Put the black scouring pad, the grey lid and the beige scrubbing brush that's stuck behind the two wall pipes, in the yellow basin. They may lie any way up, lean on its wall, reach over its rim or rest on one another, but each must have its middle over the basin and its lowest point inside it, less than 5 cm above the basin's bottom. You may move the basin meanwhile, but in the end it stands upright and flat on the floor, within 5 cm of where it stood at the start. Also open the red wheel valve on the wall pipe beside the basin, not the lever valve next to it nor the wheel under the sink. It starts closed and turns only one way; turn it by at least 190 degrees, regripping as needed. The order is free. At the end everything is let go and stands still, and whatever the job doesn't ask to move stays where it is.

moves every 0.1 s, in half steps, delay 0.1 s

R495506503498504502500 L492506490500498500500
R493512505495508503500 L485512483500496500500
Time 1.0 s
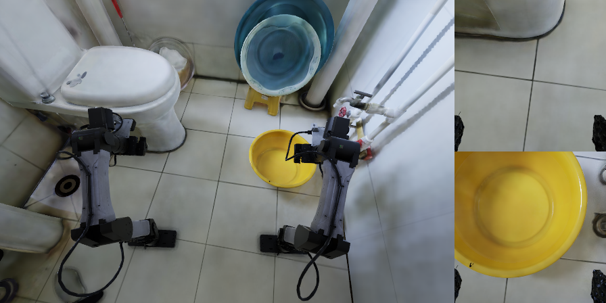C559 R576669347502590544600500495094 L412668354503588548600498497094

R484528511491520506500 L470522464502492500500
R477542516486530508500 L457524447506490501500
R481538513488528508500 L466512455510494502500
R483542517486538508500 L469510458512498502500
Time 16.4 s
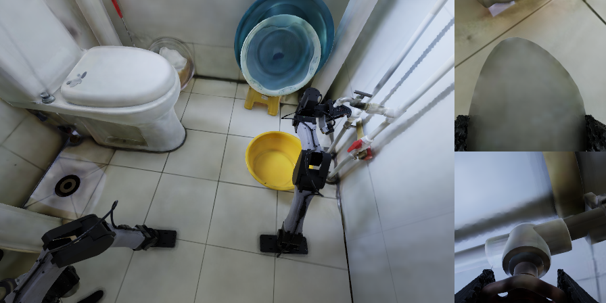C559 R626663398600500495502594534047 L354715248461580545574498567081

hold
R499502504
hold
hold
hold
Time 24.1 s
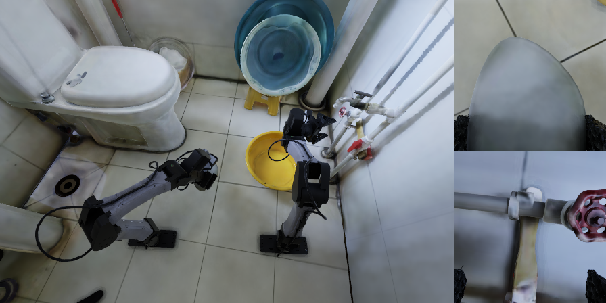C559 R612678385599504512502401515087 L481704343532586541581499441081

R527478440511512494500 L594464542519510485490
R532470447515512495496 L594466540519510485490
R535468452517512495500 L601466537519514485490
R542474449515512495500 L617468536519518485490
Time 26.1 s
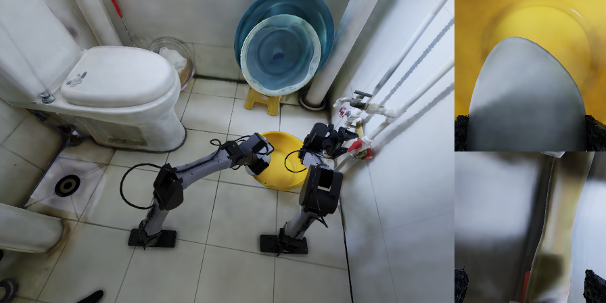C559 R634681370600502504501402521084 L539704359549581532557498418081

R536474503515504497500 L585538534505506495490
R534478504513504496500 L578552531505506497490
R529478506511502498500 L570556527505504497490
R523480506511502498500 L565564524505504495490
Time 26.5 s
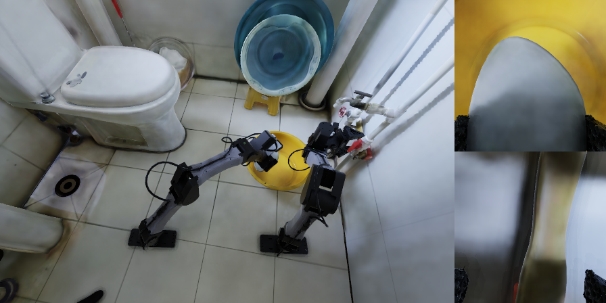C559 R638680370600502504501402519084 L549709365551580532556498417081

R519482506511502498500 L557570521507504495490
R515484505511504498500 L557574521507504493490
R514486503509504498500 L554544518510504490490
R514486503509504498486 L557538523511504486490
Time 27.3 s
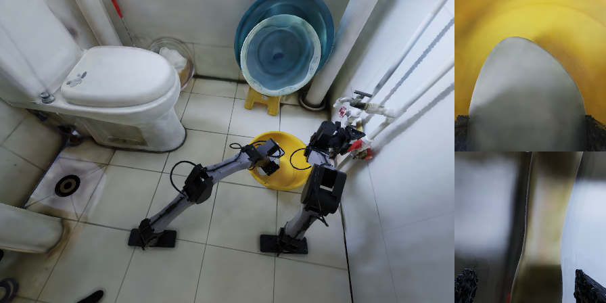C559 R640679371600502504501402518071 L556732370547583529555498417081

R506488499509504498482 L543522518511502486490
R502490498507502497490 L544512516513502484490
R500494498506502499500 L541506518513502484490
R498496498506502499500 L542506516513502484490
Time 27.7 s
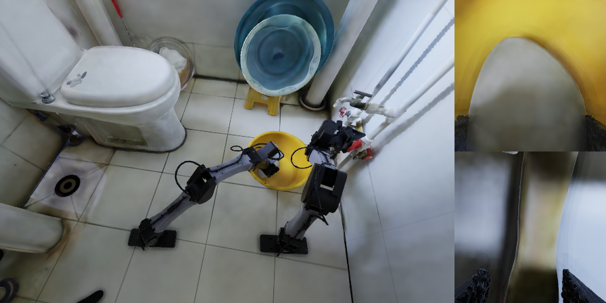C559 R641678371600501504501401517054 L557737370547584529555498417081

R498496498 L536514513510502488490
L532516512510502490490
R498496498502500498487 L531518510508502491490
R498498498502500498487 L533516510510502490490
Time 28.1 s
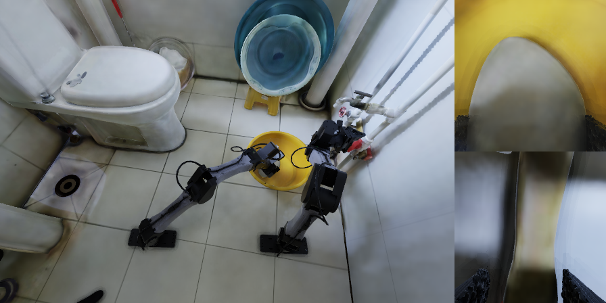C559 R641677371600501504500401516051 L558739371548583530555498417081

R498498498502500500484 L531512510510502490490
R498502498500500500490 L529512509508502489490
R498504498498500502491 L527512509508502491514
R498506498496500501492 L527512507508502491513
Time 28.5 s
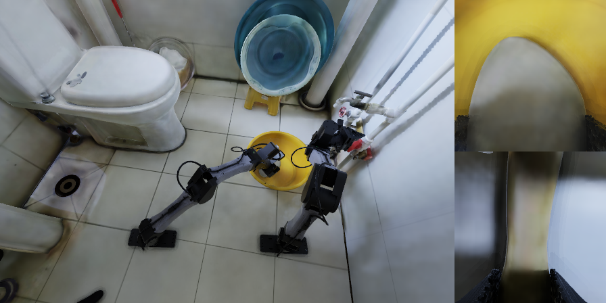C559 R641676371600500504499401513036 L558739371548582530555498417081

R498506498496500501492 L529512507508502491511
R498506498496500501492 L529508507508502491500
R498506498 L525506507508502491500
R498506498 L518508503505502495500
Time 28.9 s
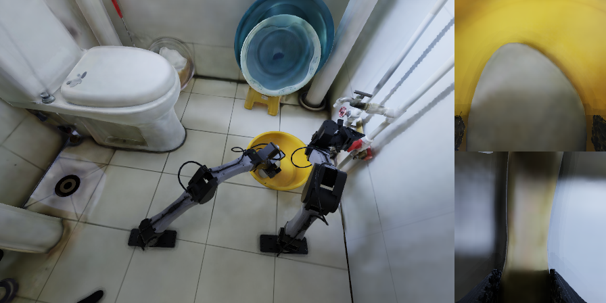C559 R641676371600500504499401513036 L560740372550581531555498416093

R498506498 L511506498
R498506498 L507508497
R498506498 L501506496
R498504498 L499506496
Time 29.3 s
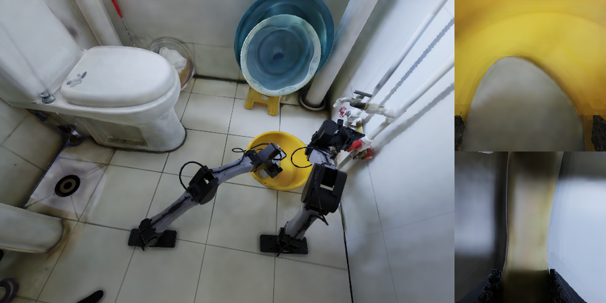C559 R641676371600500504499401513036 L562740373552579532554499416093

R498506498 L496506497
R498504498 L496506497
R498504498 L496506497
R498504500 L496506497
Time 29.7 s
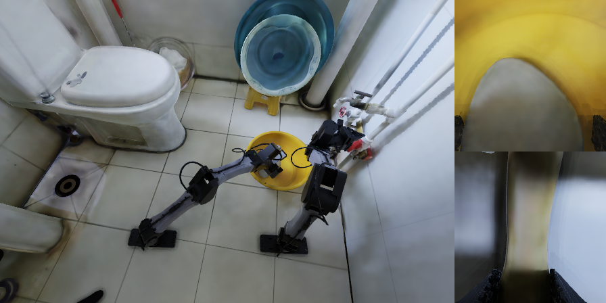C559 R641676371600500504500401513036 L562740373552579532554499416093

R498504500 L494506497
R498504500 L494506497
R500504498 L494506497
R500504498 L494506497
R500504498 L494506497
R500504500 L494506497
R497504493 L494494497500500502500
R496504489 L494480497500500500500
R494504487 L489450494
R494504487 L484422489502500498500
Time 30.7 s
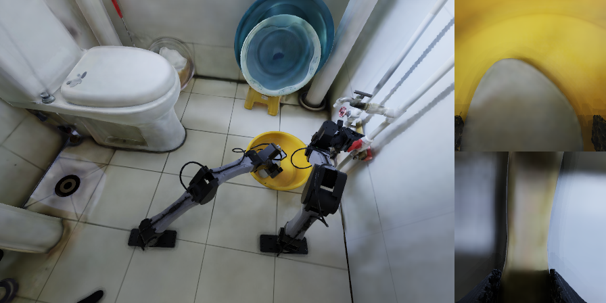C559 R641676370600500504500401514036 L562740373553579533554499416093

R496504489 L482412488
R497504493 L473386483
R501504496 L470362484505498493500
R500504498 L468336484508498487500
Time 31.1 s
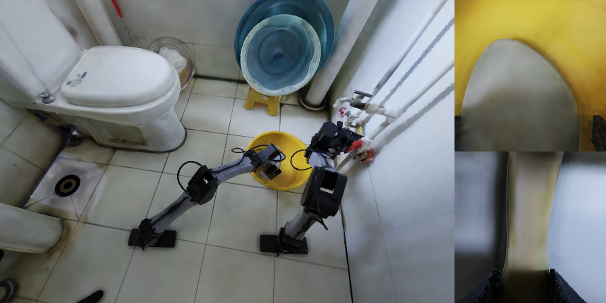C559 R640676369600500504500401514036 L559740369548583529554499416093

R501504496 L485342495511498484500
R500504498 L497364504512498482500
R500504498 L486376497509498485500
R500504498 L466380486506498489500
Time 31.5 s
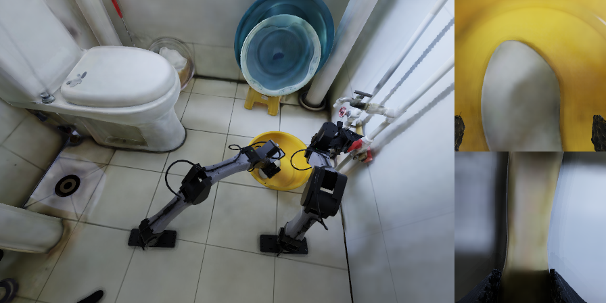C559 R640676369600500504500401514036 L556729367549582530553499415093

R500504498 L452358475506498489500
R500504498 L470356486509498485500
L486366497512498482500
R500502498500502500507 L472382495511494486500
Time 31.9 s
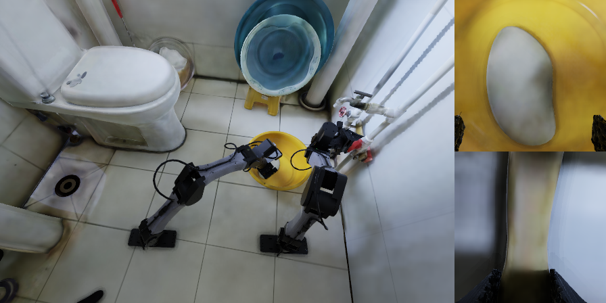C559 R640676369600500504500401514036 L550721363548583529553499415093

R500504498 L452388483508492489500
L437374476508490489500
R500502498500502500514 L428364481511484484500
R500502498500502500510 L421370487513476482500
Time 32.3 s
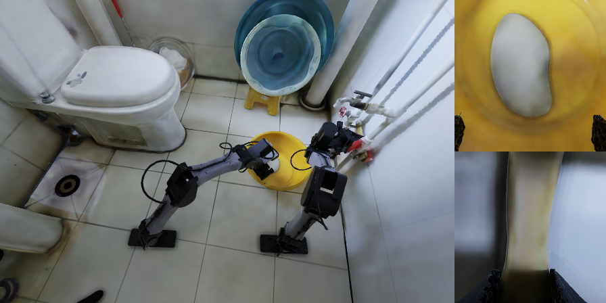C559 R640676369600500504500401514036 L544718359545585527553499415093

R500500500502502500505 L418390493511472484500
R501492506504498499517 L420406501513466482500
R501492506504498499518 L419418509515460483500
R500490508504496499511 L413422510515456483500
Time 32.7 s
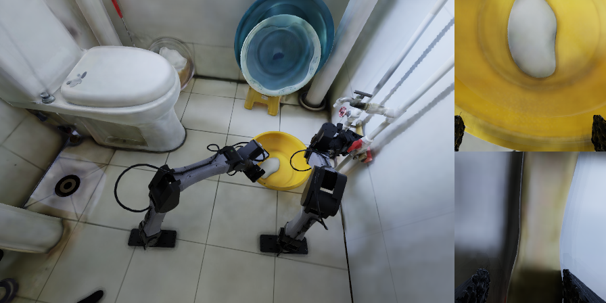C559 R640678367600501501501401517054 L532710354542585530560499420093

R500490510504496499500 L445418520518466479500
R496490509504496499515 L445416522519466477496
R490492508504496499515 L437420521520462477500
R486492508504498499509 L416426515518458479500
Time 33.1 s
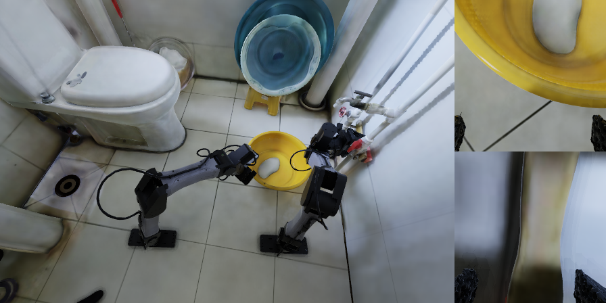C559 R640678367600501502501401516074 L519709350535586536571501430091

R489492506 L439422521520464479500
R477494506 L438422525520464477500
R464494506 L429428523520460479500
R452496505 L408438515517456483500
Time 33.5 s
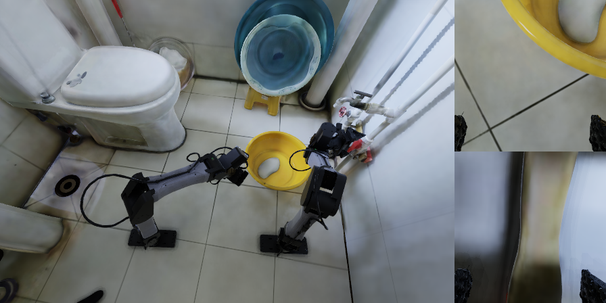C559 R639678367600501501501401516079 L509707348530586542580502440090

R463494501 L431434520518464481500
R458490496507498497500 L427436519517464483500
R451482491509498498500 L416444513515462486500
R436480492509498498500 L397452507514456488500
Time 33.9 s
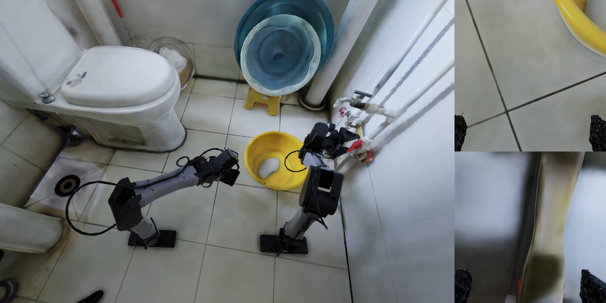C559 R634680369600502502501402519079 L501705348526584547586501450090

R449468492513498496500 L419450509514464488500
R450458483515500495500 L415452507514462490495
R448458474517502497500 L409456505514460490495
R436458470517500497500 L388462499512456492500
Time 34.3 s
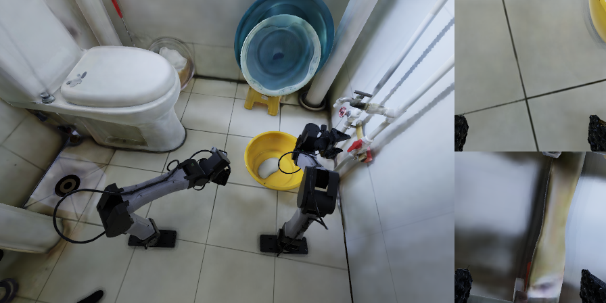C559 R625682369600502503501402522079 L489704347520583552593501463087

R449458478517500497500 L410460504512464492500
R457462470515496497500 L410458504514464492500
R461466460514494499500 L407464499513462494500
R452466454516490499500 L387468493511458496500
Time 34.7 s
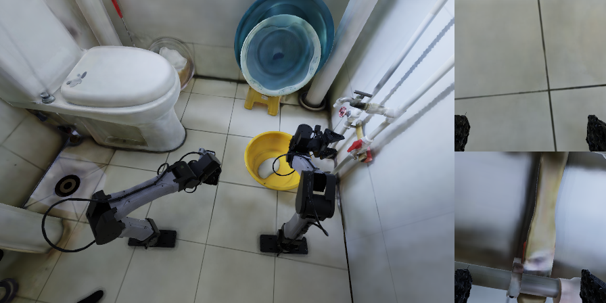C559 R618681366600501504500402521079 L478703345512583555597501477086

R461458468518492499500 L411466500513464494500
R474462467518486499500 L409466499513464494500
R483472462516478501500 L403472496513462496500
R482476456516470503500 L386474491511458498500
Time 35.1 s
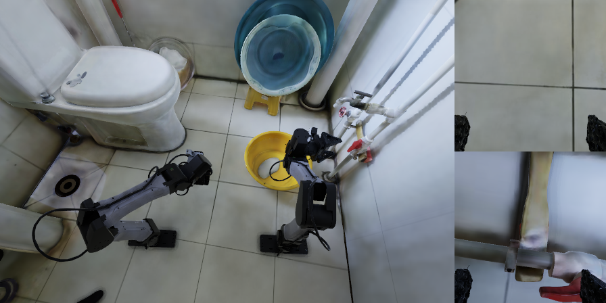C559 R613678362600501507500401517079 L469702344506583556599501489086

R484470477518474501500 L410470493513466496500
R487472483518468503500 L410472491513466496494
R486482485516464503500 L404476490513464498494
R487484473514458503500 L386478489511458498500
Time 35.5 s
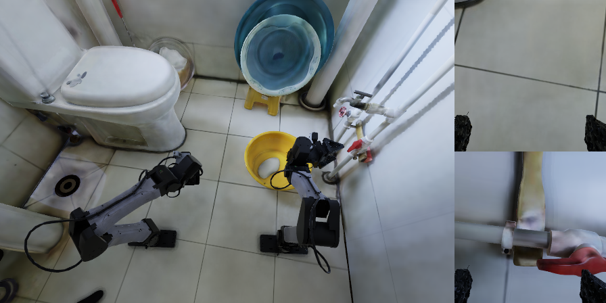C559 R611677354599501517499401512079 L456701343497583556600501505082

R493476472516460503500 L381476486513456498500
R498478477514462503500 L381476482512458500500
R502484480512466502500 L382480480510458502500
R498492491508472501500 L413482484510470502500
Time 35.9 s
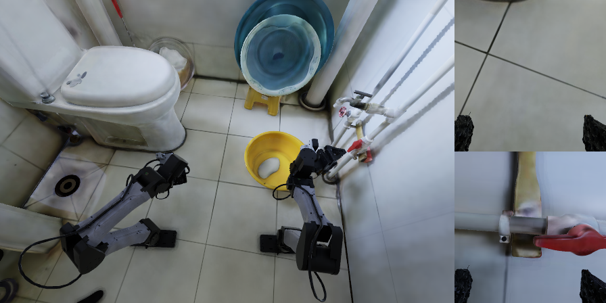C559 R611675349596502530500400507079 L443700341488582555598500521081

R498494491506472501500 L413484484510470502500
R500490490506472501500 L410484481510470502500
R502490478508472501500 L392482478510462502500
R498484487510476500500 L422482479510474502500
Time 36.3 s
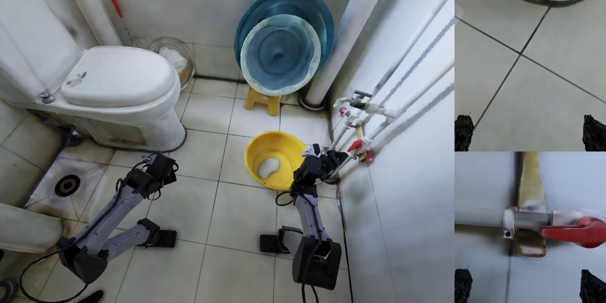C559 R613676345592503539500400507079 L429700340478582552592500539081

R495488495508478500500 L429486479507478503495
R494492499506478499500 L423490475506478503495
R498492491506478499500 L404488472508472501500
R499486486508480500500 L403486466508472501500
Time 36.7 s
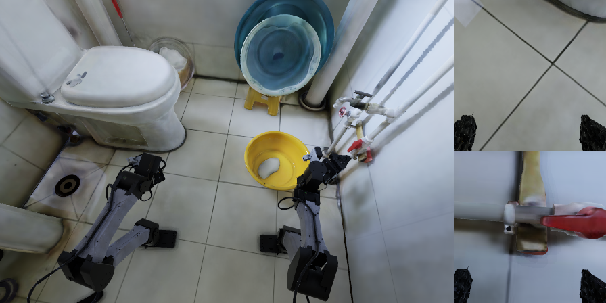C559 R613676343590504544501400506079 L419700338470582549586501551076

R498482487508478500500 L411486465508474501500
R496486489508478500500 L419486467508476501500
R496488489506478499500 L421488463510476502500
R494490491506478499500 L424486461512478502500
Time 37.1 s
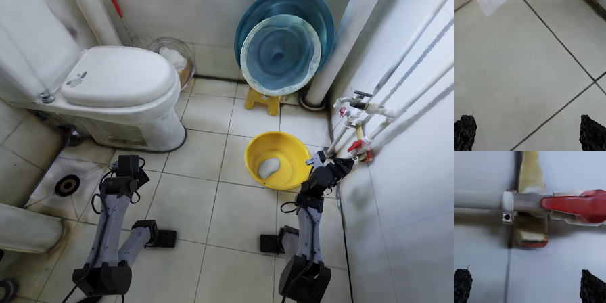C559 R616676339587504549501400506079 L401700332460583539572502570076

R494488491507478497500 L426482462513478505500
R494488491509478498500 L430478461515478507494
R494486491509478498500 L432478459515480509494
R493484493509476498500 L433476457517480509500
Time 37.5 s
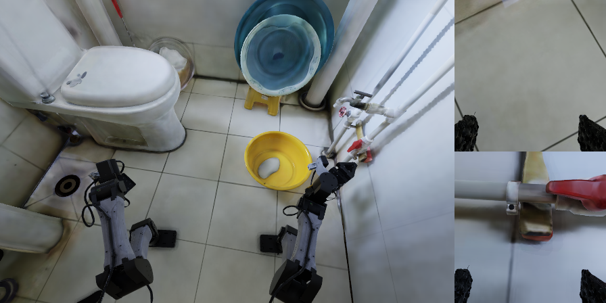C559 R618676335585505553502400506079 L388701323455585529558503582073

R491482492509476498500 L438476452516478511500
R489484492509476498500 L440474450516480513500
R487486494507476497500 L444474449514480515500
R484484501507478495500 L448474441513480517500
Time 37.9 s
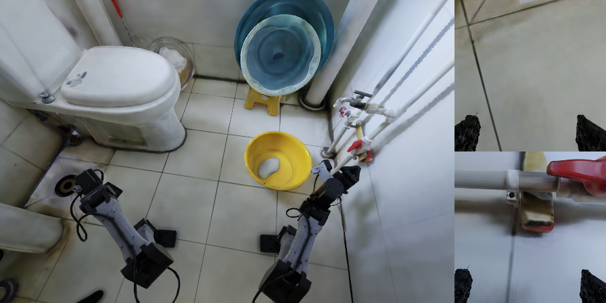C559 R619676333583506556503400506079 L380701314452585521543502590071

R482484507507480495500 L453474438513480517500
R480484510507484495500 L455474435511480518500
R482480507509488496500 L461474434510480520495
R485480503509490494500 L468476433508480522495
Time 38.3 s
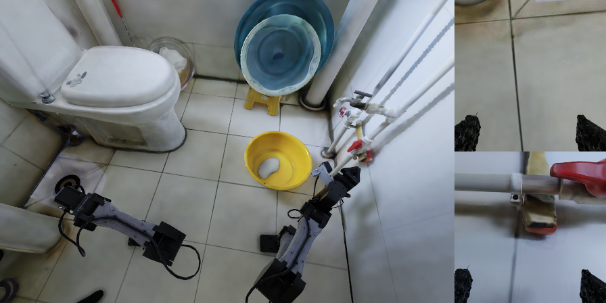C559 R619677332579507561504400506079 L372702299450586512524500597070

R485478503509490494500 L470478429506480521500
R489478502509492494500 L475482428504482523500
R494480501507496495500 L479488425502482523500
R498484500505498497500 L484492424500482522500
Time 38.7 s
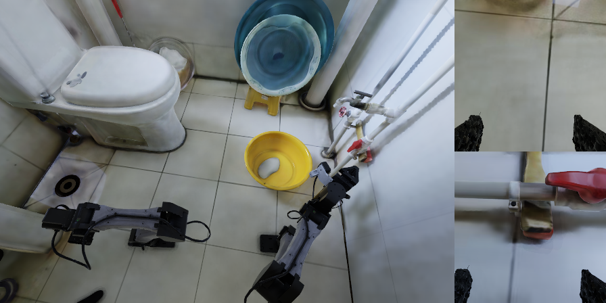C559 R618677333577505564503400505079 L370703287449586505508499600067

R500486500505500497500 L483484452500492524500
R502488498 L486486453498492524500
R502488498 L490492445496488524500
R502490498 L498500424494480523500
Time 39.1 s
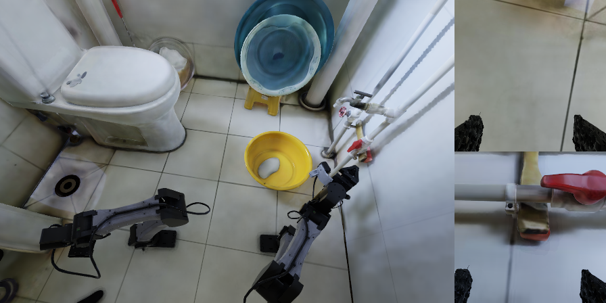C559 R617676333576504565502400504079 L371706277449586500496497600067

R500494498 L493492442492486523500
R500496500 L495492442492490523495
L498492436490488522495
L507500420490480522500
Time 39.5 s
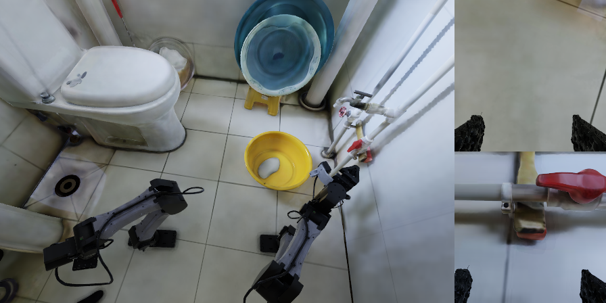C559 R618675333576503564501400503079 L374710265449586493480496598064

L499494439488488520500
L497494438486490520500
L501496431484486519500
L510502414485480517500
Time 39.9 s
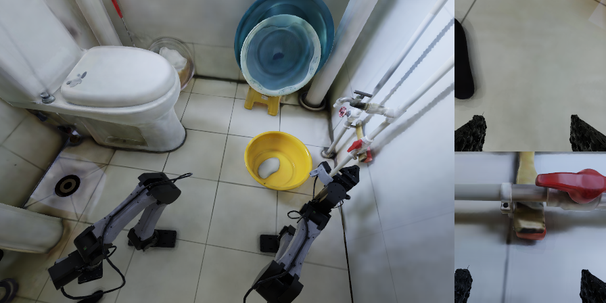C559 R618675333576503564501400503079 L377714256450586487467495594063

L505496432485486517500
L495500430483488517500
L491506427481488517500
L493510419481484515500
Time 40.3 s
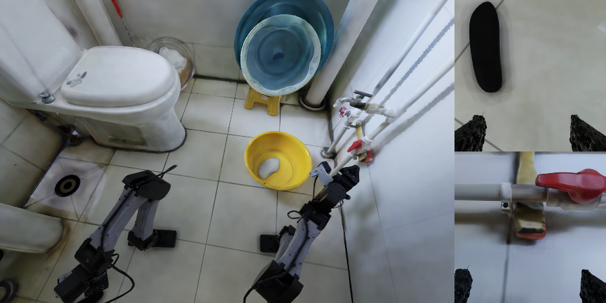C559 R618675333576503564501400503079 L381719247452586482456494590063

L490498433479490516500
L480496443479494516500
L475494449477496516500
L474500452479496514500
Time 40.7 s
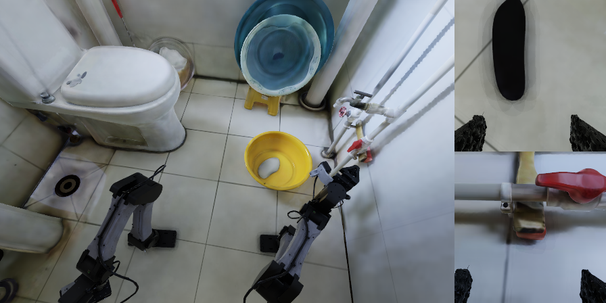C559 R618675333577503564501400503079 L381724240453586479450494587063

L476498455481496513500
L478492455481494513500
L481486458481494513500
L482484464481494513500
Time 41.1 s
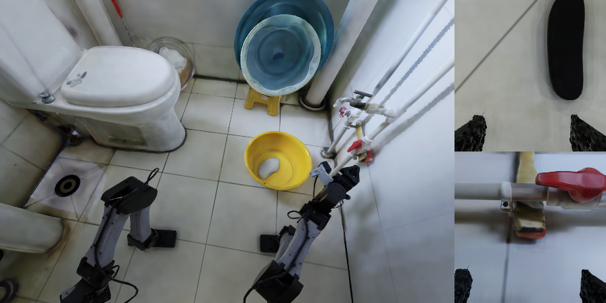C559 R618675333577503564501400503079 L379729237453586479450494586063

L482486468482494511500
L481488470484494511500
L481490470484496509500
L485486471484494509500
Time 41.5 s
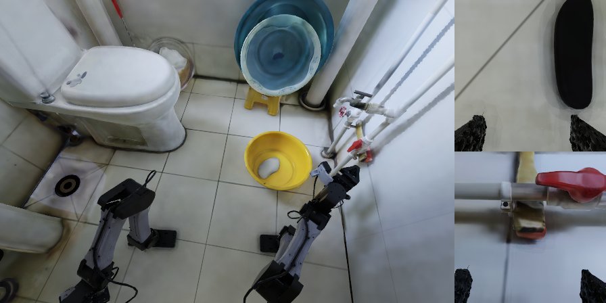C559 R618675333577503564501400503079 L378731236452585478450494586063

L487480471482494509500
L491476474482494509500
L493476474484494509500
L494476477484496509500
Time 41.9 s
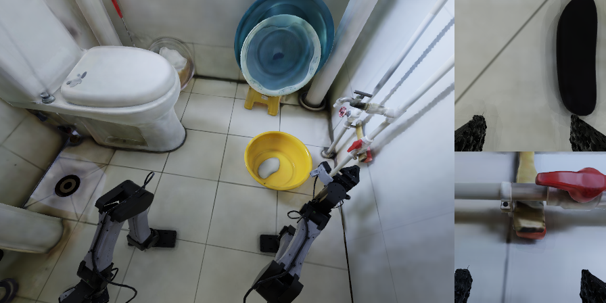C559 R618675333577503564501400503079 L377731235452585477450495586063

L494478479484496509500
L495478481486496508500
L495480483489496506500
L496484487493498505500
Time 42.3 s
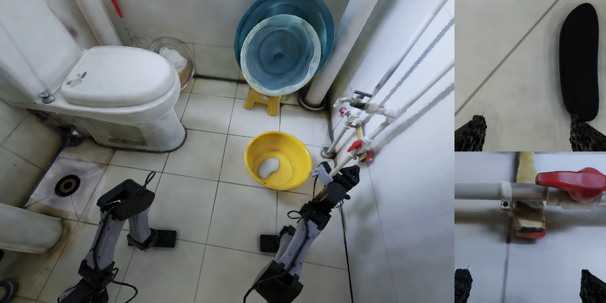C559 R618675333577503564501400503079 L376730234450582473449497586063

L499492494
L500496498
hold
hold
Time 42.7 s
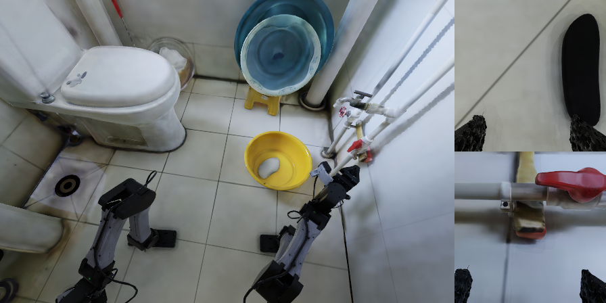C559 R618675333577503564501400503079 L376729233449581471449498586063

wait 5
R513500508 L489500506
R525498519 L479502512
R531494528 L461506523500506500500
R537494533 L447508531500506500500
R535488533505498497500 L443514532500504500500
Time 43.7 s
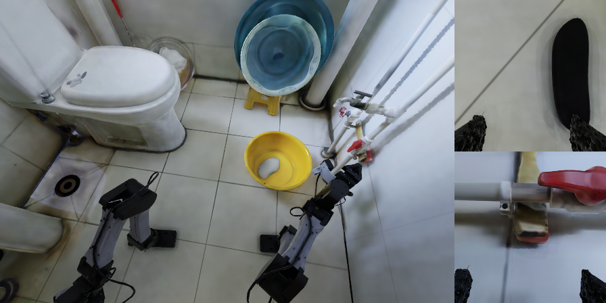C559 R621676335577505563503400505079 L372729235448581473452498587063

R533480533507496495500 L447520531500502498500
R529474530507496493500 L456530516
R527478529507496493500 L465536502501494496500
R523482527507494495500 L470540488501492496500
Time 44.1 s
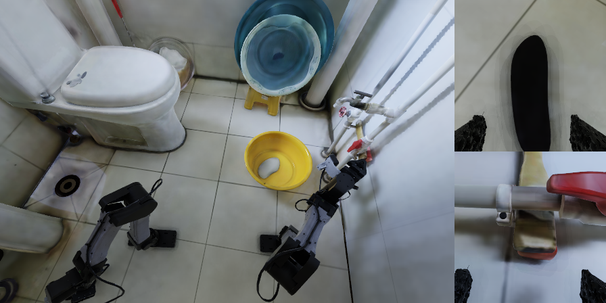C559 R627676339578506562504400506079 L364729240445580476457498590063

R522486524505494495500 L471538480498492498500
R520486524505494497500 L477534483498494500500
R520488526505494497500 L481528484496496501500
R520490526505494497500 L484526489
